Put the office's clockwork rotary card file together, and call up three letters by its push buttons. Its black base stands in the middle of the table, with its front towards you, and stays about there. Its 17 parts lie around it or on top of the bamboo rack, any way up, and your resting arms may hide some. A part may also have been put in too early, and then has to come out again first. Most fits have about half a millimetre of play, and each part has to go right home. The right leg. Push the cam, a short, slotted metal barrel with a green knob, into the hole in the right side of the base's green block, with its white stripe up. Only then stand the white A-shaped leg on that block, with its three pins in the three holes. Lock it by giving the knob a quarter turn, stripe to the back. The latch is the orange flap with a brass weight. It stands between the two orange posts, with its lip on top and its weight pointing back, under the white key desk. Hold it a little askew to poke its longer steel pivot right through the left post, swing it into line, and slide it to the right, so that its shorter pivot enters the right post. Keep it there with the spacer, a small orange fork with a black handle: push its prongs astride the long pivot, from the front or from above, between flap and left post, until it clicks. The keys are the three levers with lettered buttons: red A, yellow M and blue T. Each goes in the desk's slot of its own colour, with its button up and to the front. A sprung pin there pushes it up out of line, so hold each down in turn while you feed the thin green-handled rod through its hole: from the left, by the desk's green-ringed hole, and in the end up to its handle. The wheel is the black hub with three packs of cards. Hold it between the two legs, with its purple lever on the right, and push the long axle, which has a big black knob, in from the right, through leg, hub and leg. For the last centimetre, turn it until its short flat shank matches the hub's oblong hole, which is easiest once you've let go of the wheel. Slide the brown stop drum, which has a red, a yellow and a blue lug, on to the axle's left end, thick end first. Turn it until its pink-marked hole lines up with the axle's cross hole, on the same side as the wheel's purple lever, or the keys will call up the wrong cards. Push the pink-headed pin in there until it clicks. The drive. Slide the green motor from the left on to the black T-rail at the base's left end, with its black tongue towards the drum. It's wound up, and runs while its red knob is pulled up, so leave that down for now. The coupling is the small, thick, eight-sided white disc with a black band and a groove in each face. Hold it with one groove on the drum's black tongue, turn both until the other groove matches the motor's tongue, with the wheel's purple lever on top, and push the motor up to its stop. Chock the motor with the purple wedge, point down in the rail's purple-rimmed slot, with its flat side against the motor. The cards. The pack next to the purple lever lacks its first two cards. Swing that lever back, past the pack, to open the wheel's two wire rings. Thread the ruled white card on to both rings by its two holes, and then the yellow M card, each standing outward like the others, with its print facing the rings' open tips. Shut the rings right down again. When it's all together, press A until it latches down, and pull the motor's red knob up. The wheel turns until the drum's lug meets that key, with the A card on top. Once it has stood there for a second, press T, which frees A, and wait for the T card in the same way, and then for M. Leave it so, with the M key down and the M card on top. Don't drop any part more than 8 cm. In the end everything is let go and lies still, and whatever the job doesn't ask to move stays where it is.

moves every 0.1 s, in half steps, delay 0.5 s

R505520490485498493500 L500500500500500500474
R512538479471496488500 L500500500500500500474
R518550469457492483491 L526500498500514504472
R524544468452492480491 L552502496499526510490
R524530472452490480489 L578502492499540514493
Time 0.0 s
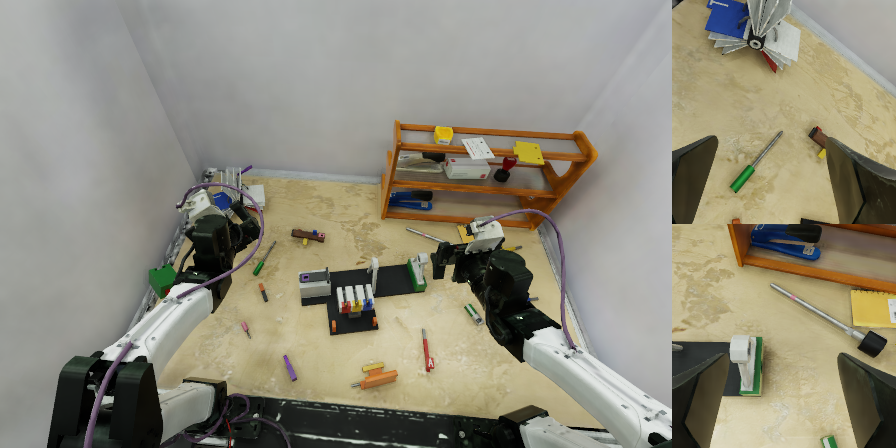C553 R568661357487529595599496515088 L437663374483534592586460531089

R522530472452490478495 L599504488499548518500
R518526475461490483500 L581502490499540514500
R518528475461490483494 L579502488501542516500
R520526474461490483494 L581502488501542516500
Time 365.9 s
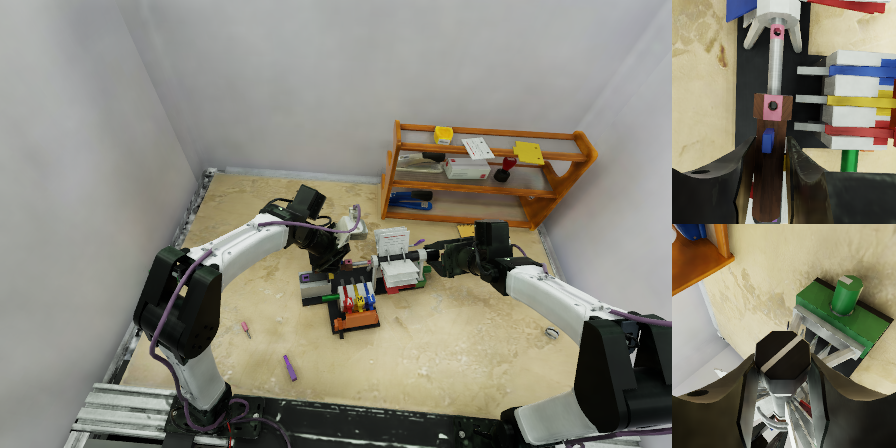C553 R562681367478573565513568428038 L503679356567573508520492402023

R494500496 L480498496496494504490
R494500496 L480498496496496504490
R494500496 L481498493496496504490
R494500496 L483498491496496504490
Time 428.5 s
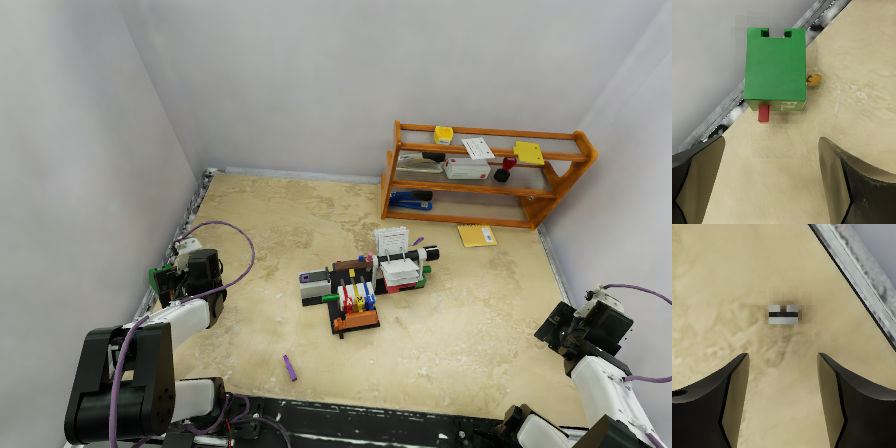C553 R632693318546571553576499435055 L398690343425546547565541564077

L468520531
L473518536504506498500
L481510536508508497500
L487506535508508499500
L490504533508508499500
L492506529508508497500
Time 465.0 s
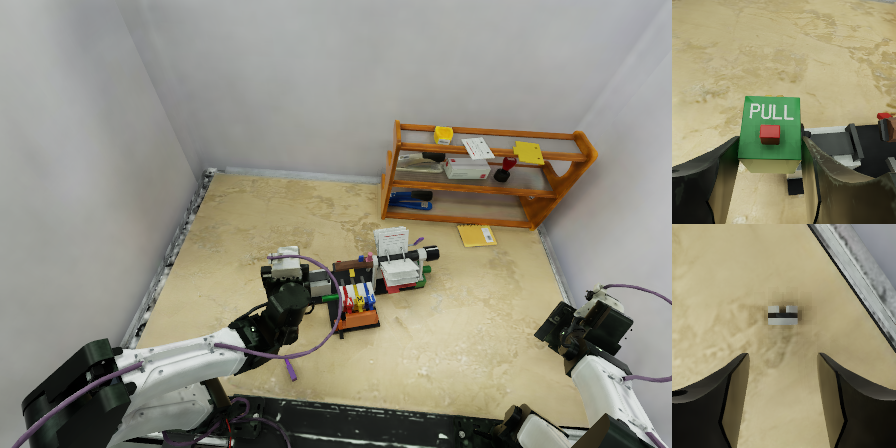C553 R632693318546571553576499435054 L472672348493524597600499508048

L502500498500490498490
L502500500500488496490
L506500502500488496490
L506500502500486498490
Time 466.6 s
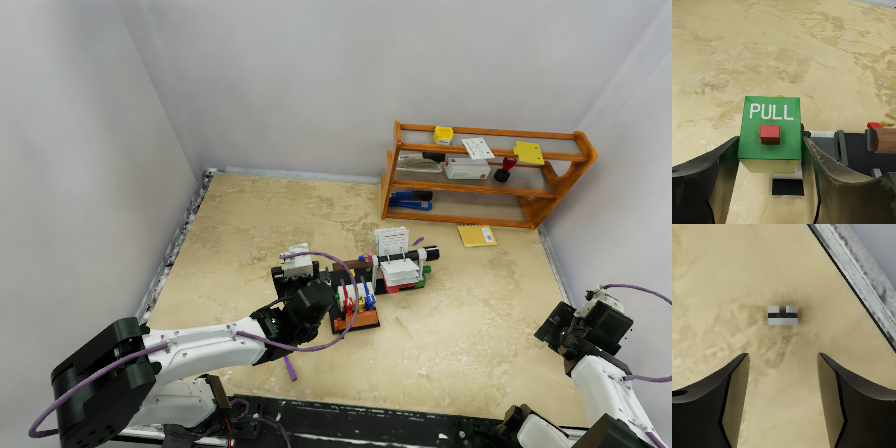C553 R632693318546571553576499435054 L476672349482525595598498519048

L496498500
L496498500
L496498500
L496498500
L496498500
L496498500
L496498500
L496498500
hold
L502498500
L508496501500500498490
L514496503
L520496502
L520496502
L516496503
L514496503
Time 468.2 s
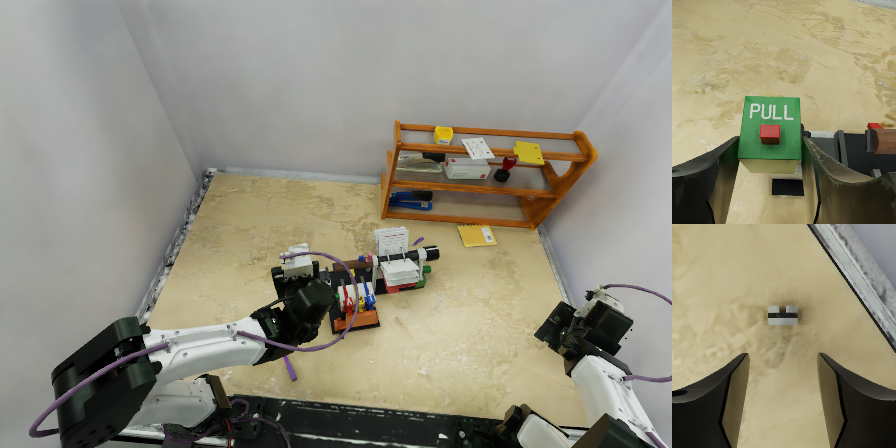C553 R632693318546571553576499435054 L476672349482525595598498519048

L514496503498506496490
L514496503
L514496503
L514496503
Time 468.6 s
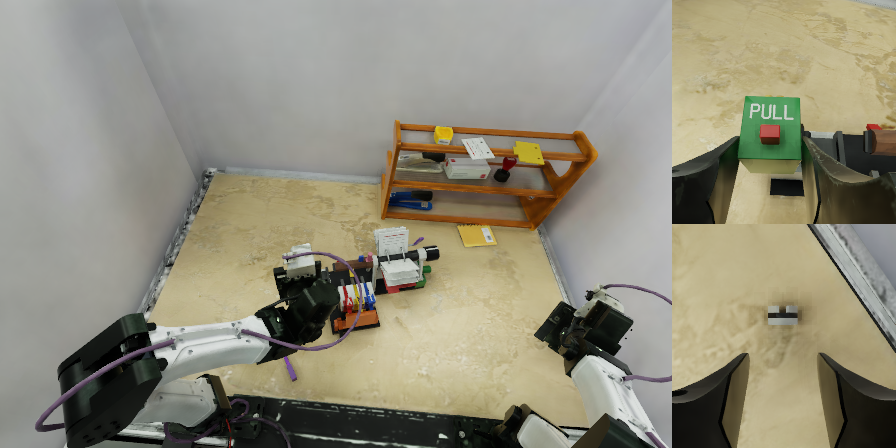C553 R632693318546571553576499435054 L477672349480525595598499521048

L512496503
L512496503
L510496503
L510496503
L510496501
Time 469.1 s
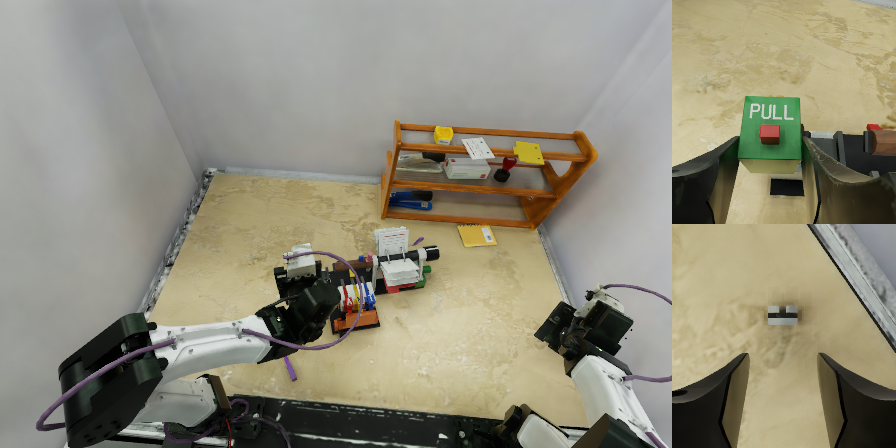C553 R632693318546571553576499435054 L477672349480525595598499521048

L510496501
L510496501
L510496501
L510496501
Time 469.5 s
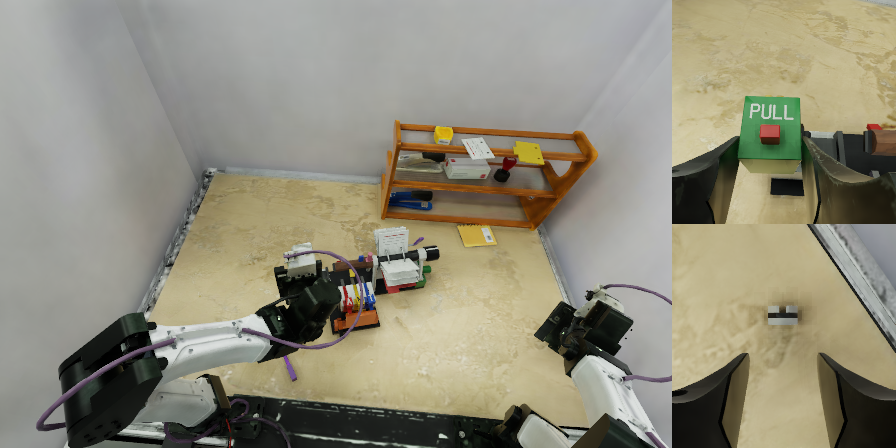C553 R632693318546571553576499435054 L477672349480526595598500521048

L510496501
L508496501
L508498501
L498498500
L496496500
L496498500
L496498500
L496498500
L496498500
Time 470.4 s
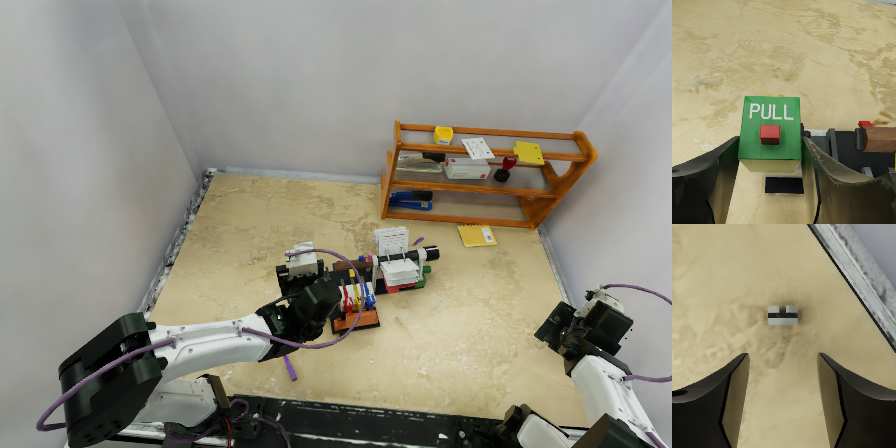C553 R632693318546571553576499435054 L479672349483527595598498518048

L496498500
L496498500
L496498500
L496498500
L498498500
L500500500500500500490
L500500500500500500524
L500500500500500500524
L496502498498500502521
L477518494491496517500
L475520494491496519500
L475520494491496519500
L475520494491496519500
L472520476489494519500
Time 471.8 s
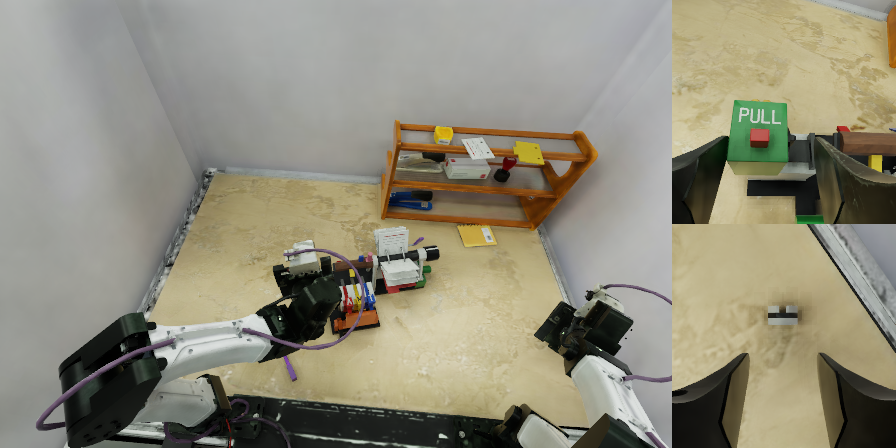C553 R632693318546571553576499435054 L482669350487524596598489516071

L471518462490494521500
L468518452490492521500
L469516460491492519500
L469514468493490519500
L474512472495492516500
L478508472495494516500
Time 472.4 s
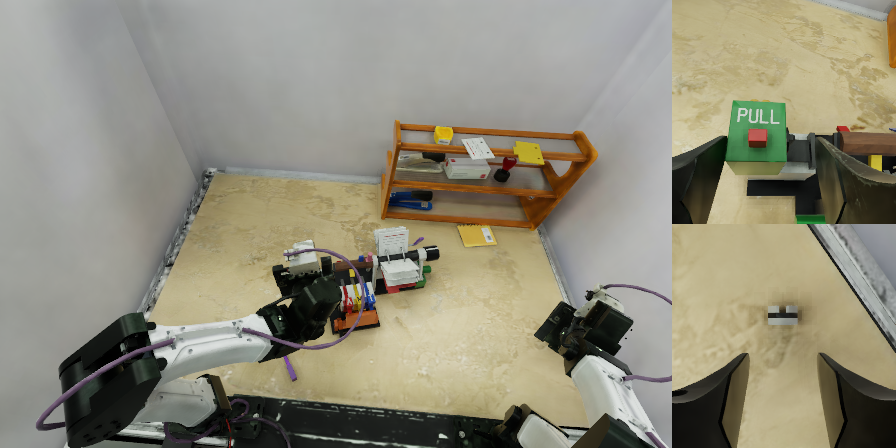C553 R632693318546571553576499435054 L482670349486525596598490516071

L480506473497496516500
L478504478497496516500
L480506477497496516500
L478506480497496516500
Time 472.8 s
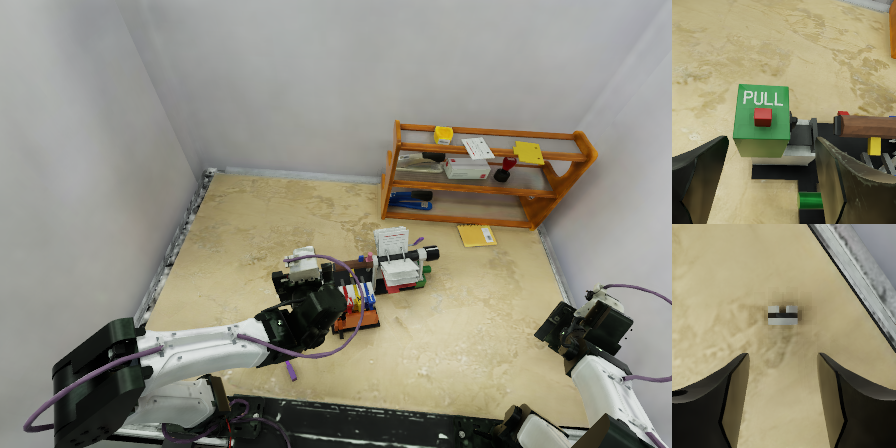C553 R632693318546571553576499435054 L482669344486527595598491517071

L477508484497494516500
L473510488497494516500
L471510490497494516500
L471510490497494516500
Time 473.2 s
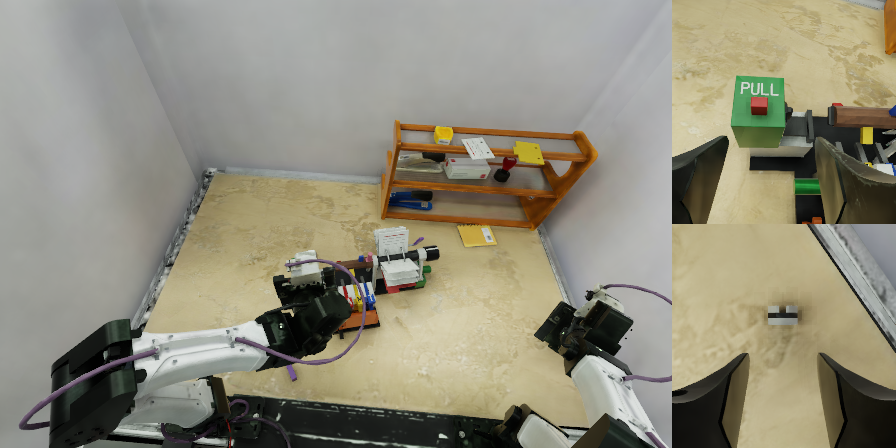C553 R632693318546571553576499435054 L484668342488527596598490515071

L471510490499494516500
L473510492499494518500
L475510492499496516500
L479512494497496514500
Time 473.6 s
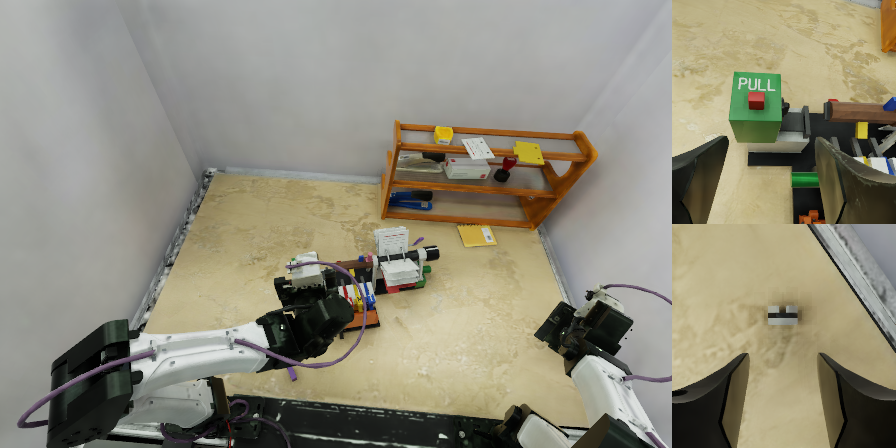C553 R632693318546571553576499435054 L484668341488527596598490515071

L486512495497498510500
L490510497497500508500
L496508498
L500506500
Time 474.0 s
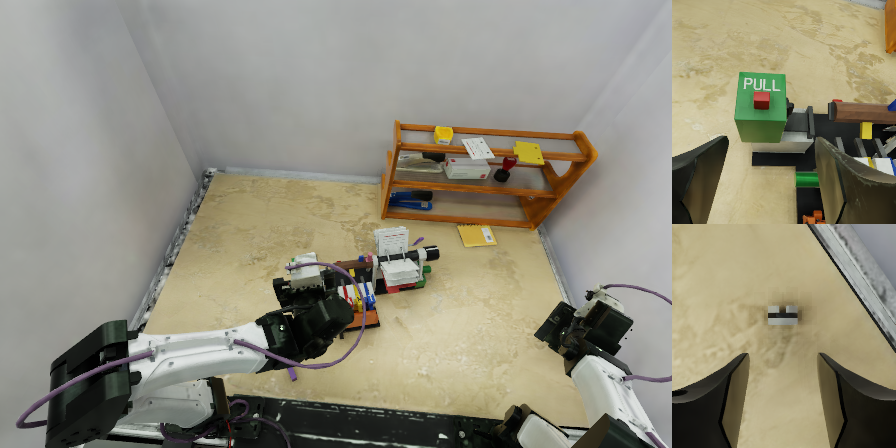C553 R632693318546571553576499435054 L483668340486526595598492517071

L500504500
L500504500
L500504500
L500504500
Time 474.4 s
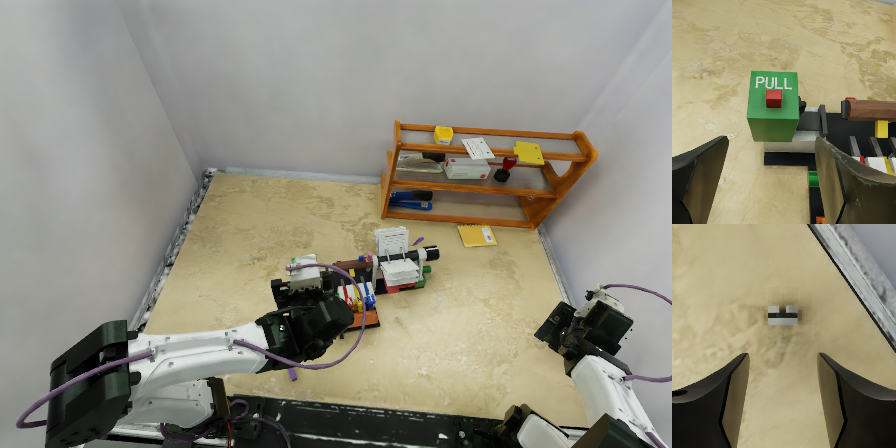C553 R632693318546571553576499435054 L481668340484527595598497518071

L500504500
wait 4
R509506513502498498500
R520512525504498496500
R520510525504498496500
